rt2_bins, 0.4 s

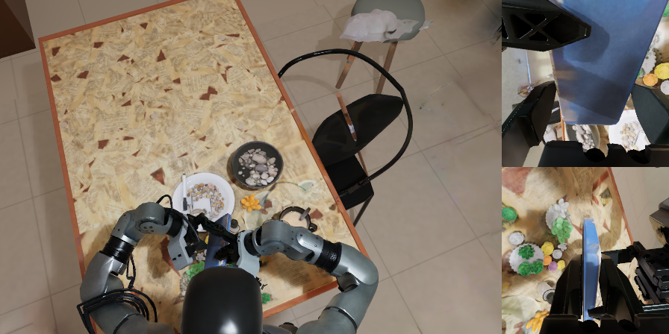R 201 40 202, -8 68 -73, 25 73 64, 12. L 247 56 180, -12 -74 -66, -19 67 -71, 69. Camera -2 -27 1080, 44 0 -90, -1 -100 0

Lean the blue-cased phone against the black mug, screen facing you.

0 128 128 128 128 128 128 255 128 128 128 128 128 128 0
